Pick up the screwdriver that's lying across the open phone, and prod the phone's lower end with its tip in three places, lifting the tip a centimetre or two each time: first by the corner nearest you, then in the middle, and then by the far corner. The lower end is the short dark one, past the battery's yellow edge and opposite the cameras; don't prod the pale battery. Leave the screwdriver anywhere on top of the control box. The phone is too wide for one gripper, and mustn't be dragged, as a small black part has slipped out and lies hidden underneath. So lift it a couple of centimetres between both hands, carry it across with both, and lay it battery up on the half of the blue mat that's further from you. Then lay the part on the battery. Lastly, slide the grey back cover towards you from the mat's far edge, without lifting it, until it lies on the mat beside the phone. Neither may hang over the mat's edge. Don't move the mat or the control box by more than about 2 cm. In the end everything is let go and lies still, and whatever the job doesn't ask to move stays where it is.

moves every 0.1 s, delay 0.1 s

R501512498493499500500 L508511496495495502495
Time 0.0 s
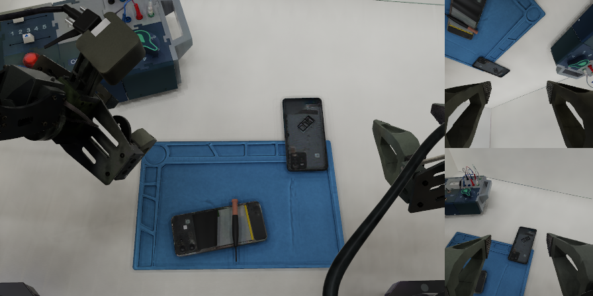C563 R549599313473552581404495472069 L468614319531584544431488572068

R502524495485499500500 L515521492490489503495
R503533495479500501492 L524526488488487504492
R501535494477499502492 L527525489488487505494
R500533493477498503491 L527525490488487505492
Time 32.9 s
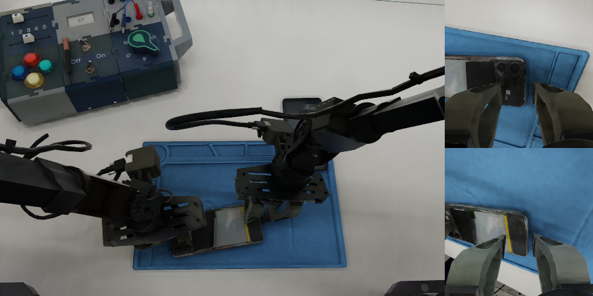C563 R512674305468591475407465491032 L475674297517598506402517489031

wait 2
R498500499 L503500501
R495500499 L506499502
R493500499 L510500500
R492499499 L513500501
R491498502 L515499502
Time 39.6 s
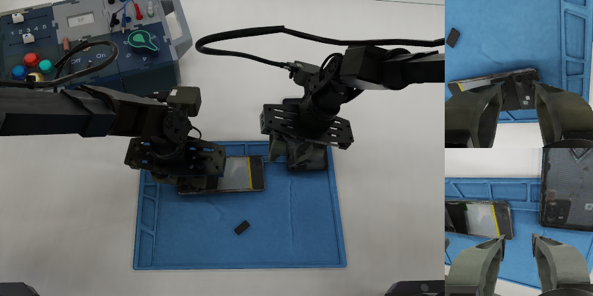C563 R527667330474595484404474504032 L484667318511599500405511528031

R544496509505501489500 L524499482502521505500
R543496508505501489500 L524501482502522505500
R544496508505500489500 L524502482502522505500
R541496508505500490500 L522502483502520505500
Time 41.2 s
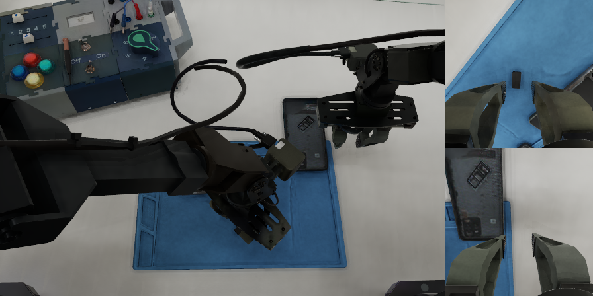C563 R554665337500600496400500500032 L504669302498600502435497576031

R509498500 L502498503
R508498500 L501498504
R508498500 L501498503
R508498500 L501498503
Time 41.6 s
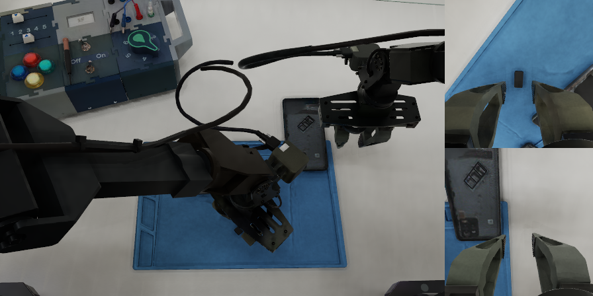C563 R555665337501600496400501500032 L504669303497600502435497576031

R506499500 L500499503
R504499499 L500499502
hold
hold
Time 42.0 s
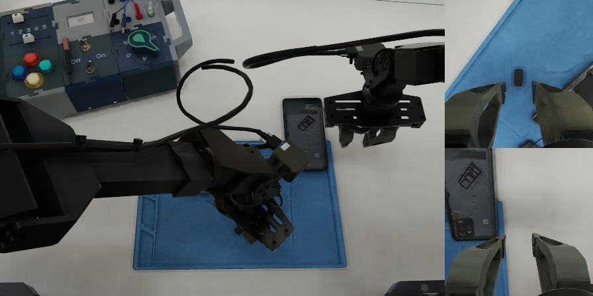C563 R556664337501600497400501501032 L504669303497600502435497576031

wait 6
L501509500
L501519501500501500500
L500521501
L500517500
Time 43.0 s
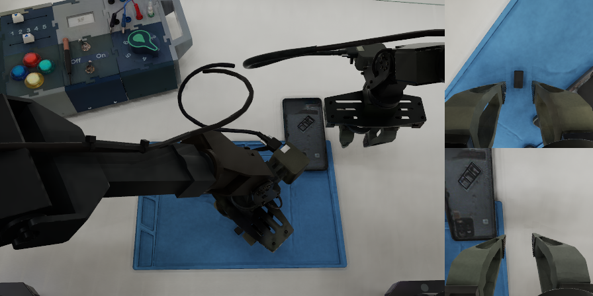C563 R557664337501600497400501501032 L505673303498600502436497577031

L500512500
L500509500
L499507499
L500505500
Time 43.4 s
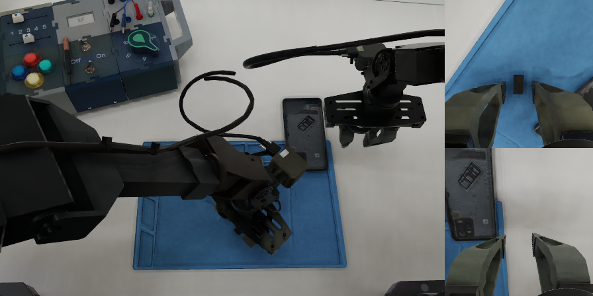C563 R557664337501600497400501501032 L505675303498600502436497577031

L499505500
L500505500
L499505500
L500505500
L499505500500501500469
L499505499499501500469
L502505496499501499482
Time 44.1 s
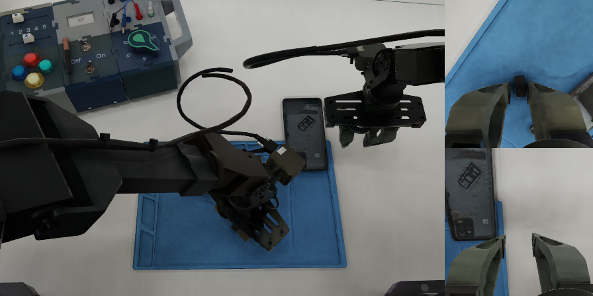C563 R557664337501600497400501501032 L503675305497600502436496576012

L505505494500501499489
L504506494500501499489
L505506493500501499489
L504498494
L504492494
L505481494
L504471494
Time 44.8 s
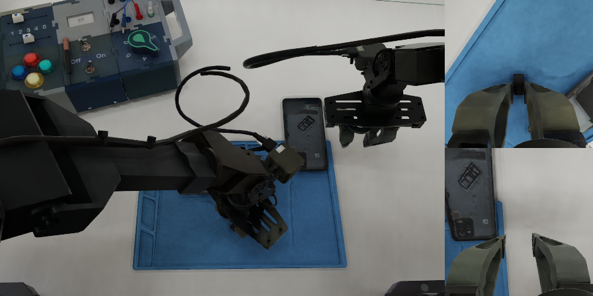C563 R557664337501600497400501501032 L504673304497600502436497577012

L503476496
L503487497
L502494498
L503496497
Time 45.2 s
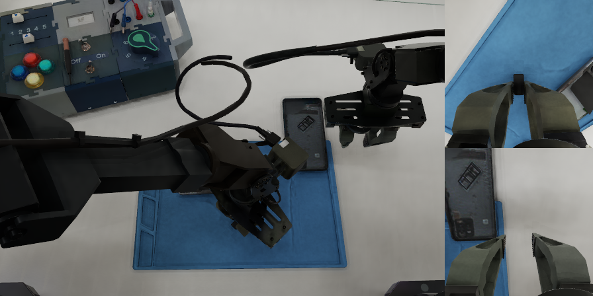C563 R557664337501600497400501501032 L504668304497600502436497577012

L503496497
L503496498
L502497498
L501499498
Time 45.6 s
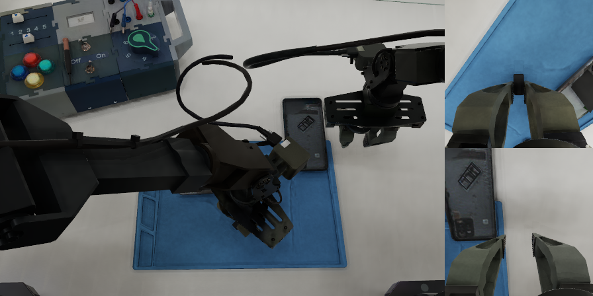C563 R557664337501600497400501501032 L504668304498600502436497577012

hold
hold
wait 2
L498500513500494500490
L497500526500488500490
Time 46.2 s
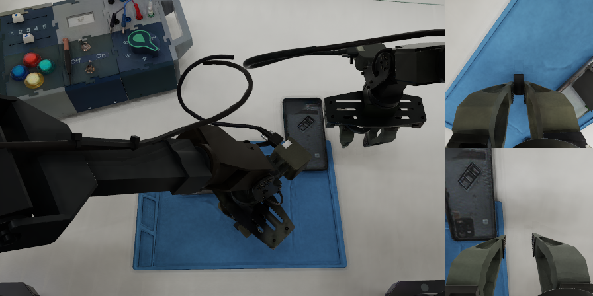C563 R557664337501600497400501501032 L505667303498600502436497577012

L497500536500483500490
L495503541500481501490
L495505541499481501490
L495506540499482501490
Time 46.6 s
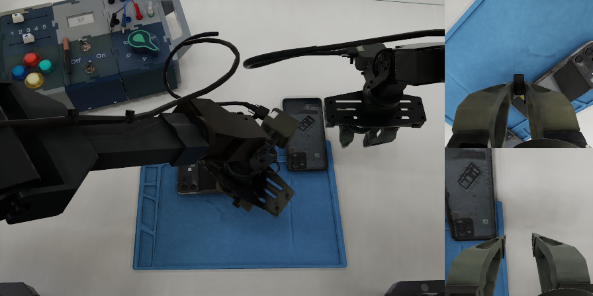C563 R557664337501600497400501501032 L504666316498600502421497561012

L495510537499483501490
L496514533499484501490
L497519521499490501490
L497522510500496501490
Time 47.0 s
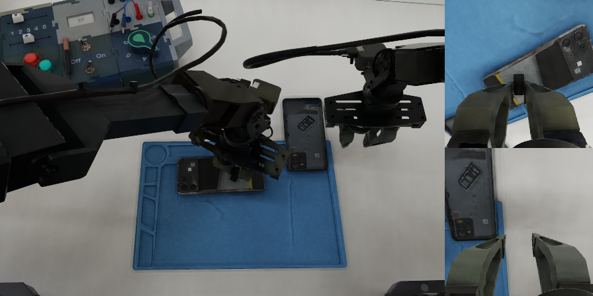C563 R557664337501600497400501501032 L502669326498600501411497546012

L498517503
L499510502
L499506502
L498506501
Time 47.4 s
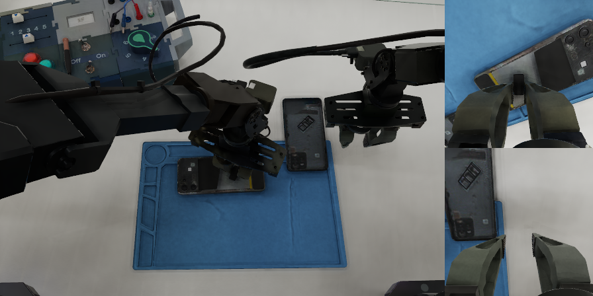C563 R557664337501600497400501501032 L502672327498600502411497545012

L498505501499500501514
L499504501500499500512
L499502502500499500509
hold
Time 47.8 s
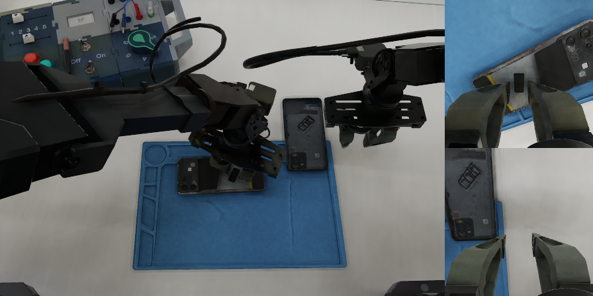C563 R557664337501600497400501501032 L502673327498600501411497545022

hold
hold
R487504499 L498487500
R475508497 L496473499
R467511497 L487463496
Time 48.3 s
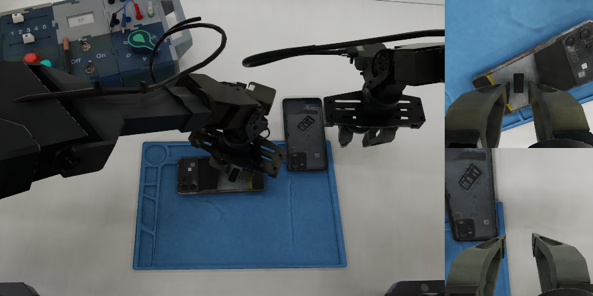C563 R554665337501600498400501503032 L501671326496600500411497545022

R466513495 L481459493
R471512495 L476465490
R474513497 L473468489
R475514499501500500500 L471469486
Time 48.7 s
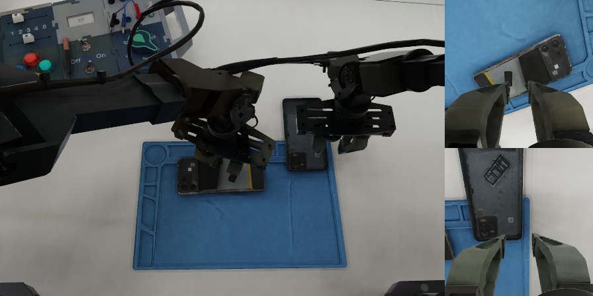C563 R544669335501600497400501502032 L494660324497600501410497544022

R476514499 L471470487
R483518500 L481480491
R489522501 L490490494
R494516490 L496496496
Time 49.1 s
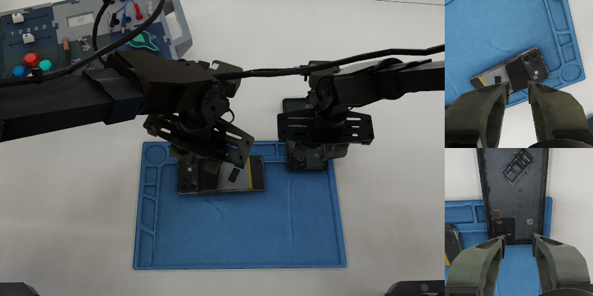C563 R539674334501600497400501503032 L487653321497600501410497543022

R493508478500498500500 L498498497
R492504467 L499497498
R492501464 L499498497
R493500464 L499498498
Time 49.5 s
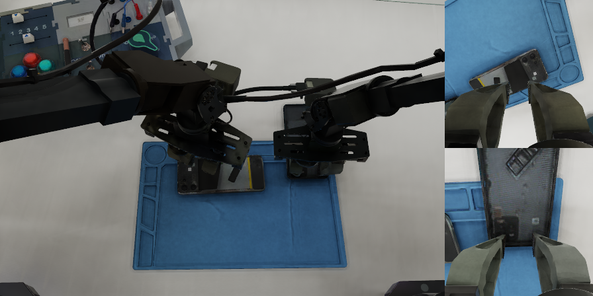C563 R537676325501600498400501503032 L487652321497600501410497544022

R494500463 L500499498
R494500463500497500500
R494500463500497500500
R494501463
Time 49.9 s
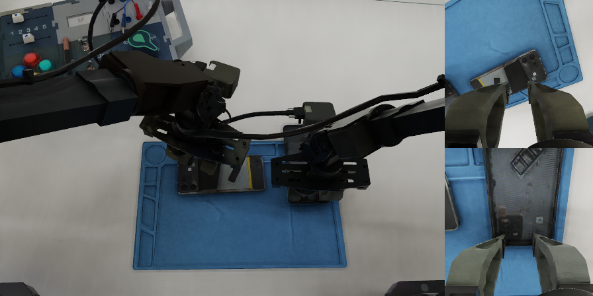C563 R535676314501600498400501502032 L486652321497600501410497544022

R495501462
R495501464499497499500
R496501467499497499500
R498502479
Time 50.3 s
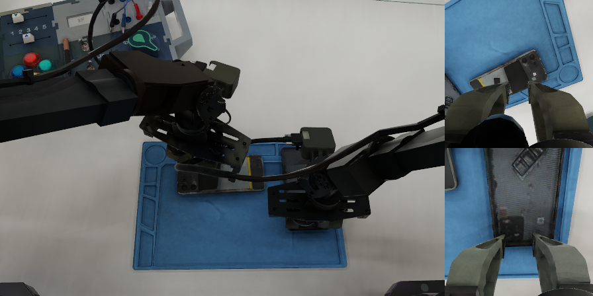C563 R533676302501600498400501501032 L486652321497600501410497544022

R500502489
R503487498
R505475501
R505476502
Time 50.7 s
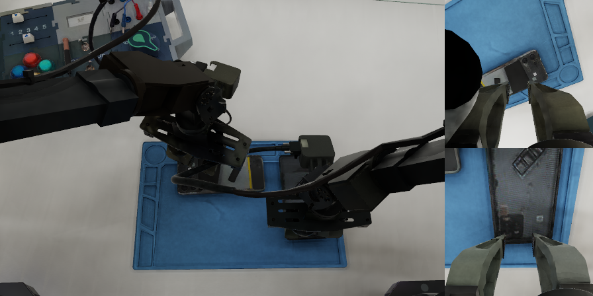C563 R533672301501600498400501499032 L487652321497600501410497544022

R508479501
R509482501
R509484502
R509487501
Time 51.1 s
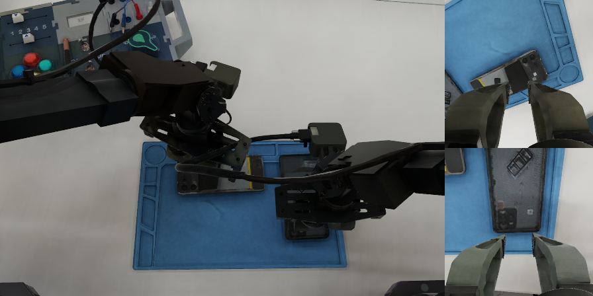C563 R536664301501600498400501499032 L487652321497600501410497544022

R508489500
R506492500
R505494500
R505494499
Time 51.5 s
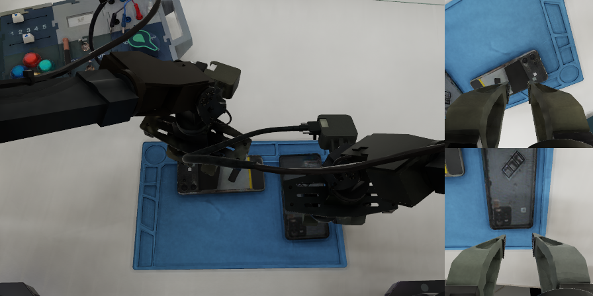C563 R538661302501600498400501499032 L487652321497600501410497544022

R505494500
R505494500
R503497500
R502500499
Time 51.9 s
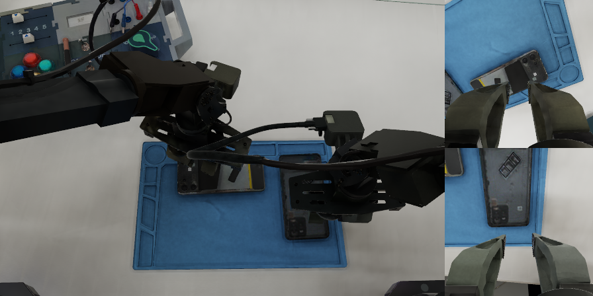C563 R540658302501600498400501500032 L487652321497600501410497544022

hold
hold
hold
hold
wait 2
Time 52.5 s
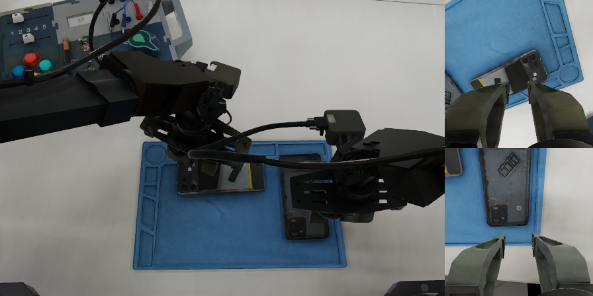C563 R540658302501600498400501499032 L487652321497600501410497544022

hold
hold
hold
hold
hold
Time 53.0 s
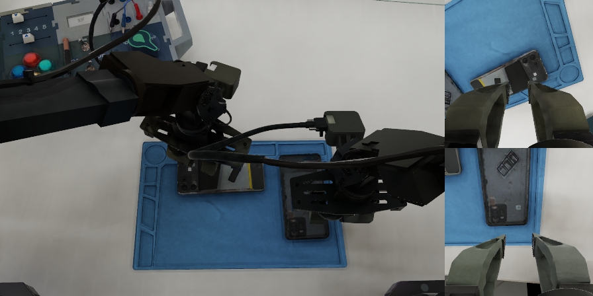C563 R540659302501600497400501499032 L487652321497600501410497544022

hold
hold
hold
hold
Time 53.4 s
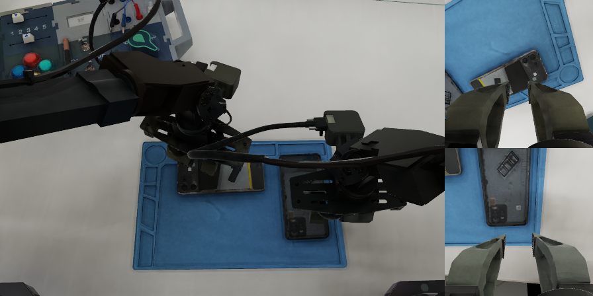C563 R540659302501600497400501499032 L487652321497600501410497544022

done
